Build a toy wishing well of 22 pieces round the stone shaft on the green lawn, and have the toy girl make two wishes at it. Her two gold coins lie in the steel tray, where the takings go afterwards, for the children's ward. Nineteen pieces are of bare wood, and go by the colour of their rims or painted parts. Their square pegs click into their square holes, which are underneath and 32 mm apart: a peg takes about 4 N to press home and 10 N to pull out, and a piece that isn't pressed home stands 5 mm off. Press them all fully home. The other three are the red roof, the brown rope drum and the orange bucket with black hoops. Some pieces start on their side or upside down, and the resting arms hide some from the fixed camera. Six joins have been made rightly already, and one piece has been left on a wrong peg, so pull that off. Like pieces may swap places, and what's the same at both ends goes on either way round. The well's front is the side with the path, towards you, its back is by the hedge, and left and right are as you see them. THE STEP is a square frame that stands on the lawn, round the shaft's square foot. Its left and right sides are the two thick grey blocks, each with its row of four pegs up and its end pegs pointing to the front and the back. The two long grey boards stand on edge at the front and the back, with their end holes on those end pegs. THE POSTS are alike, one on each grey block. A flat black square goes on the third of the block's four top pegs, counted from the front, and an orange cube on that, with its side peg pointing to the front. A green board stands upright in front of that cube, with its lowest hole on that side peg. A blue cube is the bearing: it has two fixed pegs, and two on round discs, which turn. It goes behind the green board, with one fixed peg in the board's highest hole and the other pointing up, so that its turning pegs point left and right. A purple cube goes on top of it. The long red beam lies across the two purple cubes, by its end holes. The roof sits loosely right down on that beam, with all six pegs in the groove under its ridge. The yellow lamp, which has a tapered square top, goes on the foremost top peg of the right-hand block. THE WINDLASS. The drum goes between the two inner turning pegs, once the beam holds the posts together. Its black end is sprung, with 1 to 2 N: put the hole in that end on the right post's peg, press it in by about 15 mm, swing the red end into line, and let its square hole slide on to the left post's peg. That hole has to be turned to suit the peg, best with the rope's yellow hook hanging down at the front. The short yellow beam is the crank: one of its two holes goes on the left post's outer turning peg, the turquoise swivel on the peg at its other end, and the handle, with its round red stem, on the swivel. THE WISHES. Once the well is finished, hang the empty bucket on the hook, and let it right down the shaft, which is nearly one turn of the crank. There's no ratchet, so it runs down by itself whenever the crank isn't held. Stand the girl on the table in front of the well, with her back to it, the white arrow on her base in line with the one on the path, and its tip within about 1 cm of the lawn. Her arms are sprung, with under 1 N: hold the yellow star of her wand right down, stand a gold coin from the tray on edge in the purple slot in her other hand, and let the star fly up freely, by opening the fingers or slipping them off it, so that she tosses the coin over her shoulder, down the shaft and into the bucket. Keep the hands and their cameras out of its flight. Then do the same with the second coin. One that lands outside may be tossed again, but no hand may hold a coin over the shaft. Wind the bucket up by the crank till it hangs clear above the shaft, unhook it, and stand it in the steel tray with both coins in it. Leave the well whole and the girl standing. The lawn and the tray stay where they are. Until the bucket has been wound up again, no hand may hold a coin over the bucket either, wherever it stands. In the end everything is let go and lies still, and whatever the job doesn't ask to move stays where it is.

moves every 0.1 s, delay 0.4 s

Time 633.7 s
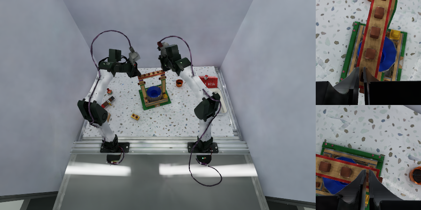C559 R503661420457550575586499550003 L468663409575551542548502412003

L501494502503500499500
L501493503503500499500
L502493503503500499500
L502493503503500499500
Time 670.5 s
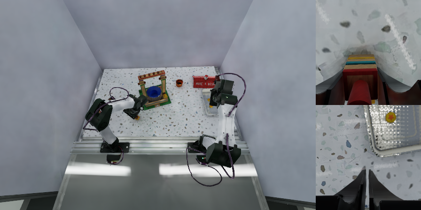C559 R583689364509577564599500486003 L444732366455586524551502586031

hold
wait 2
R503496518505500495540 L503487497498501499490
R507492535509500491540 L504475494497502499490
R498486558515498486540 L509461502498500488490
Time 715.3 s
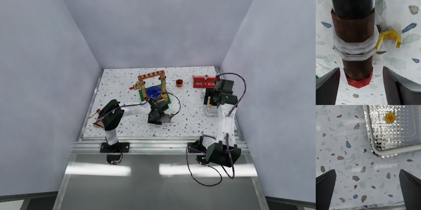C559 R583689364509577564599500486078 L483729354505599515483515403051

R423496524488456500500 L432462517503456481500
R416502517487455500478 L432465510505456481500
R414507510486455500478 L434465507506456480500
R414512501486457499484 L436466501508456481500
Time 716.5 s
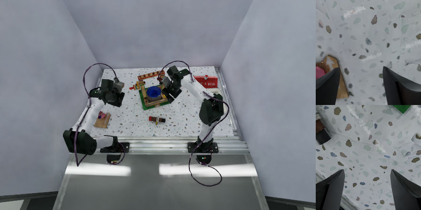C559 R516701377467594509557512582056 L422695372504584554595514471051

R461524474495483501500 L486490490507488494500
R480521479496490500500 L494492493505494496500
R491519485496495500500 L499493496504497497500
R498512491497498501500 L502494498503499497500
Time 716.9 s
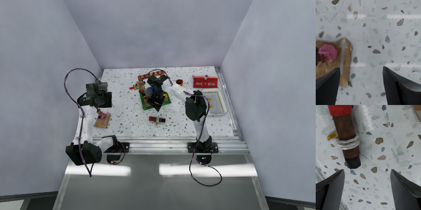C559 R493712367470595489528520594056 L408690367492579561600508503051

R502509494497499500500 L503494499503500497500
R501504495 L503494499503500497500
R500501496 L502494499503500498500
R501501496 L502494499503500498500
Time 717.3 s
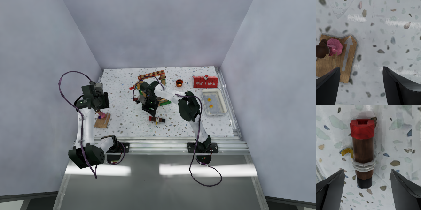C559 R486719361473595483518522596056 L405689366488577562599506511051

R501501495 L502494499503500498500
R501501495497499500500 L502494499503500498500
R501501495497499500500 L502494499503500498500
R501501495497499500500 L502494499503500498500
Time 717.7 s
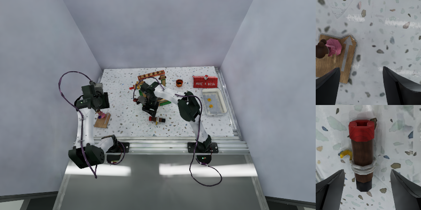C559 R486720361473595483518522596056 L405689366489577562599505511051

R501501495497499500500 L502495499503500498500
R501501495497499500500 L501496499
R502501495 L501497500
R502501496
R502501497
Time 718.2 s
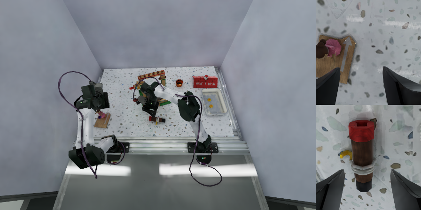C559 R486720361473595483518522596056 L406689365490577563599504511051

R502501497
R502501498
R502501498
R502501498
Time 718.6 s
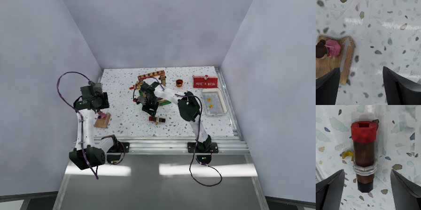C559 R486720360473594482518524595056 L406688365490576564599503512051

R502501498
R502501498
R502501498
R502501498
R502501498
R502501499
R502501499
R502500499500500500500
R501498499502500502500
R500503498
R498505498503501503500
R494510499503501503500
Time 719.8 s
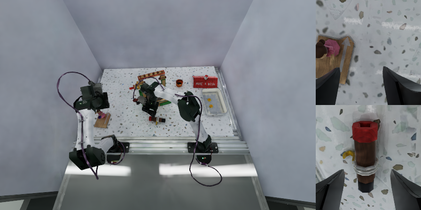C559 R486720360473594481517524595056 L406688365491576564599503511051

R491515500503501503500
R490515499503501503500
R491516499503501503500
R493514498502502502500
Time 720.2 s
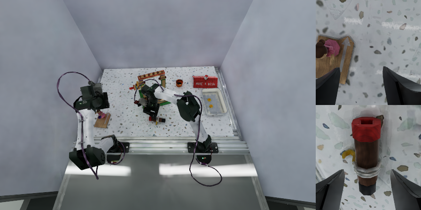C559 R488724358475595479518526595056 L406688365491576564599503511051

R495513498502502501500
R495509499
R496507499501502501500
R495502502
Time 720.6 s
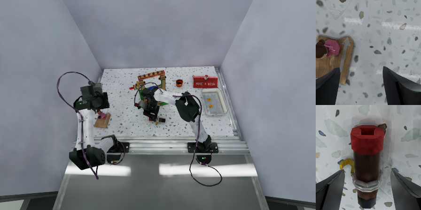C559 R487730356475595479516526595056 L406688365491576564599503511051

R494498504501502502500
R494498504
R494497504501502502500
R494497504502502502500
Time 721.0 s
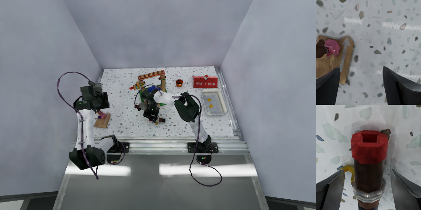C559 R487732355475595479516526595056 L406688365491576564599503511051

R494497504502502502500
R494497504502502502500
R494497504502502502500
R495497504502502502500
R495497503
R496497503
R497497502
R498497502
R498497502
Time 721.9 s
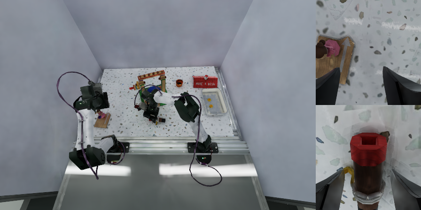C559 R486733355474594479517526595056 L406688365490576564599503511051

R498497502
R498498502
R498497502
R498498502
R498498501
R498498501
R498497501
R499497501
R499498501
R499498501
R499498501
R499498501
R499498501
R499498501
R499498501
R499498501
R500498501
R500498501
R500498501
R500498501
R500498501
R500498501
R500498501
R500498501500500500460
R500498501500500500460
R500498501500500500460
R500498501500500500467
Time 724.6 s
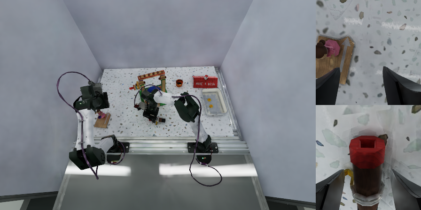C559 R486733356473594480517525595056 L406688365490576564599503511051

R500498501500500500467
R500498501500500500467
R499498501
R499498501
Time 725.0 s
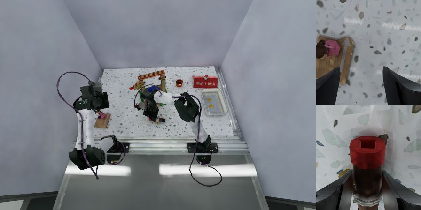C559 R486733356473594480518525595033 L406688365490576564599503511051

R499498501
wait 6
R501485501 L506492510502503499535
R502471500500498501490 L513483519505506498535
R497457494506490508490 L524470533509512496524
R494448486512482515490 L535461541513516494500
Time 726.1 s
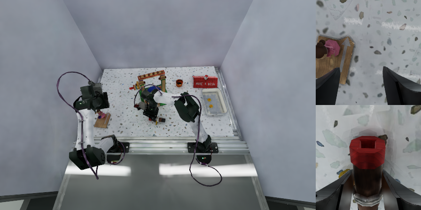C559 R485732356473594480517525595033 L406688365490576564599503511051

R490449475521472524490 L546451549516520493500
R485456468529464532490 L553444554518522492500
R482470483535463534490 L560441553519523491500
R477479504539466535490 L564440551519524490500
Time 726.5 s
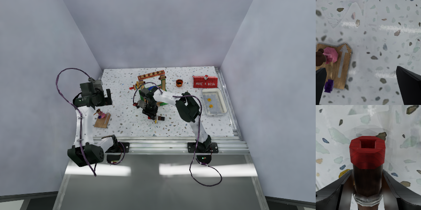C559 R484726357471594482514523596033 L408683370495574567600501507085

R472478531543472534490 L569442544518525490500
R471475544546476533490 L573441541518525490500
R474464553550480532490 L578444535517527490500
R479454559554483531490 L582446530517528489500
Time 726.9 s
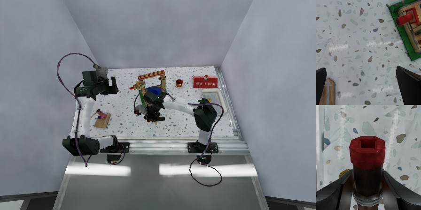C559 R484713347452587492481498598033 L423668385515563576599495485085

R485443561557486528490 L586454526515529489500
R490435561559489526490 L589460522514530489500
R496432561559492523490 L577488519508527492500
R502433559558495520490 L563512517503523495500
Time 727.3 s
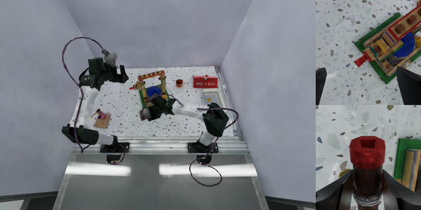C559 R480710355431572508465457583033 L444652397539549578591490460085

R503441560549497516490 L539533514498516498500
R501448560541498512490 L524541512496511500500
R496470557526498508490 L514539507496507501500
R490489553514499504490 L510537504496506502500
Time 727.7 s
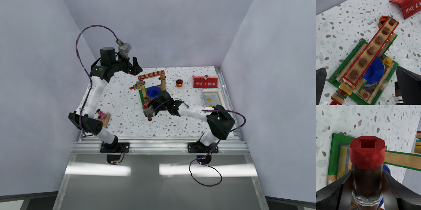C559 R480698372417548529470418549033 L467645405563538567576487436085

R489492544508499503490 L507525503498505501500
R491490535507500504490 L506515502500504501500
R494488522507499504490 L506510501501504501500
R495489512506499504490 L506508499502504501500
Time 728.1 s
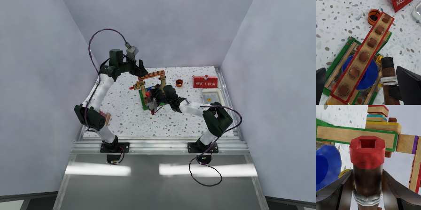C559 R482689390415531542476405522033 L473655408569542559571482432085

R496490507506499504490 L505508500502503501500
R497490506506499504490 L505508500502503501500
R497490507506499504490 L505509500501503501500
R497490507506499504490 L505509500501503501500
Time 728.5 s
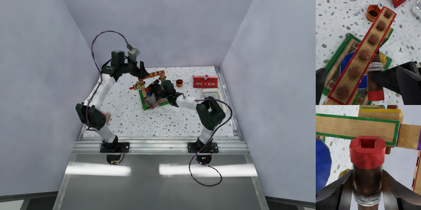C559 R480690399415530543477405521033 L474658409569544558570480431085

R497490507505499503490 L504509500501503501500
R497490507505500503490 L504509500501503501500
R497491507505500503490 L504509500501503501500
R497492506505500503490 L505509499501503501500
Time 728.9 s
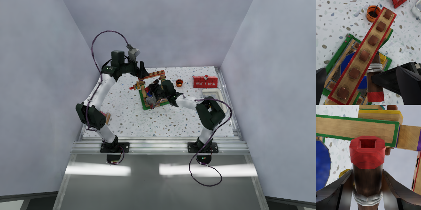C559 R480690399415530543477405521033 L474658409569543558570480431085

R498493506505500503490 L505509499501503501500
R498493507505500503490 L504508499501503501500
R499493507505500503490 L504506499
R499493507505500503490 L504506500
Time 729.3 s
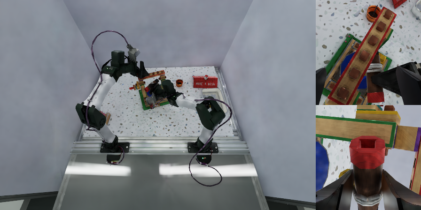C559 R480689399414530542477405520033 L474658409569543558570480431085

R498493506505500503490 L503506500
R498493506505500503490 L503506499
R498493506505500503490 L503506499
R498493507505500503490 L503506499
R498493507505500503490 L503506499
R498493506505500503490 L503506500
R498493505504500503490 L503507499
R499492505504500503490 L503506499
